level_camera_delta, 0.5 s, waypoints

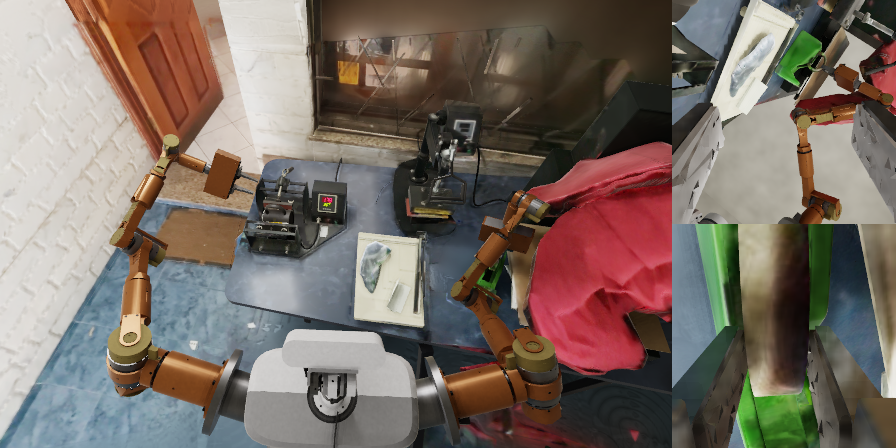R 598 1090 612, 14 98 -14, 86 -19 -48, 18. L -289 962 813, 91 40 -13, 42 -80 44, 42. Camera 1265, 1 83 56, 100 -1 0

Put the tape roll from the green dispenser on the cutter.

R491474504501499497495 L500500500500500500501
